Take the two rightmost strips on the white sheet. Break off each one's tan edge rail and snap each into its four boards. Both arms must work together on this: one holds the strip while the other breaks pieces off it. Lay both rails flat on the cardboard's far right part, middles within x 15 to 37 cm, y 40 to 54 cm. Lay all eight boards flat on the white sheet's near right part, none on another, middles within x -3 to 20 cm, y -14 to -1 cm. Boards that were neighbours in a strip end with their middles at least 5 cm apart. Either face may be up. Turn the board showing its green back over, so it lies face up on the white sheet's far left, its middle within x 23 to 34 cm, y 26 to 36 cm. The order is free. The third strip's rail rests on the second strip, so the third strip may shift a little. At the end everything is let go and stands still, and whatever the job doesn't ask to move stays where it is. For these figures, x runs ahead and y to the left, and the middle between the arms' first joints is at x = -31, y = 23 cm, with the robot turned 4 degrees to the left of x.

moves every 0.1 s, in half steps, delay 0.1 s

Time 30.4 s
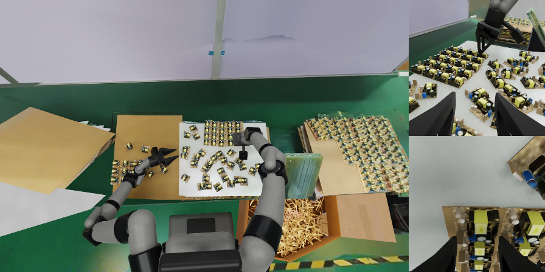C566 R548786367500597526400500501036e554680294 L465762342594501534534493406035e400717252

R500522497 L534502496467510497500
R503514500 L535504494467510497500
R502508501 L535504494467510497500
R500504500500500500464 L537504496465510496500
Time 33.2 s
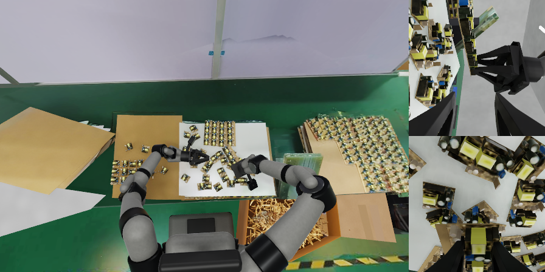C566 R540772322488597522412500452023e574653273 L505769336600500490499400495035e428715282

R497486472503490500490e525498471 L510496500493504499500
R494488475502492501490e529504472 L506498499494504501500
R500492474500494500490 L504498498
R503498470498494499490 L504496501497502500500
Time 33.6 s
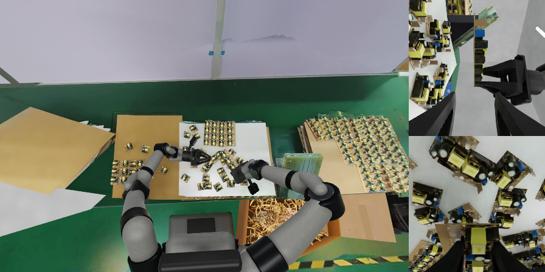C566 R538769316484596522417500444023e578652268 L507768336599499489498400499035e431715284

R504498475500494497490
R501496483e516504482 L503498500
R500492487501496498490e519506482 L501498498497502500500
R503496490 L501498498
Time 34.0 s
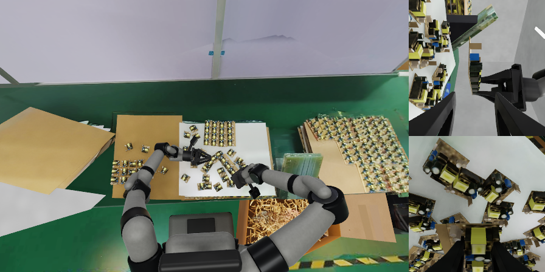C566 R538769312484596521419500441023e579652266 L507768336599498488498400500035e432714285

R504500485498498499490 L503498500
R503498487
R501498488
R503498487498498499490e514506486
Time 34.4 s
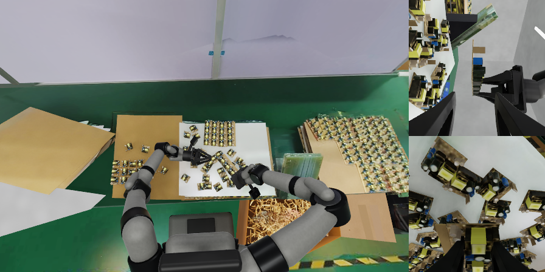C566 R537769311484596521420500440023e581652265 L507768336599498488498400501035e432714285

R502498491e513506487
R504500495
R504500495
R504500495
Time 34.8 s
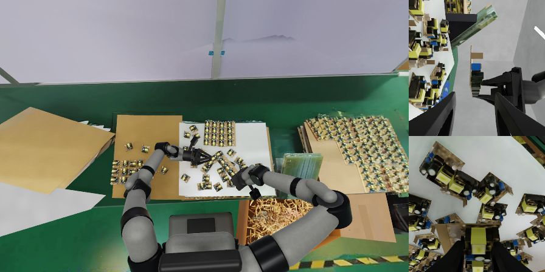C566 R537768310484597520421499439023e582653264 L507768336599498488498400501035e433714285

R502498497
hold
hold
hold
